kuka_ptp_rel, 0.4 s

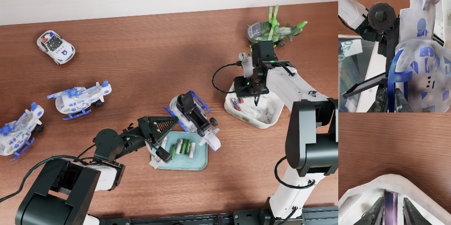R joints -2 116 75 -36 -7 -6, 414 -235 27, 22 11 -97, 11 -99 -9, 18. L joints -22 98 17 83 47 88, 274 8 181, 36 -93 3, 1 -3 -100, 6. Camera 54 33 900, 32 -2 -95, -6 -100 0

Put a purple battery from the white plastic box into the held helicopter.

R: PTP_REL {A1 0.03, A2 -0.23, A3 -0.35, A4 0.34, A5 0.01, A6 -0.04}
R: GRIP(17.2)
L: GRIP(0.0)
